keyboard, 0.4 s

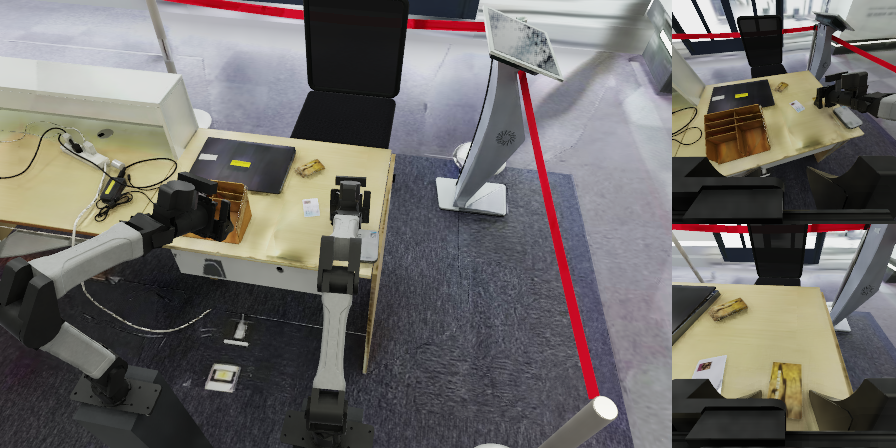R 42 1076 993, 7 54 84, 100 0 -9, 72. L -301 860 760, 37 52 77, 90 0 -43, 70. Camera 1087, 0 75 66, 100 0 0

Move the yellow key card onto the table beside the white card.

R> r33 s12 x1
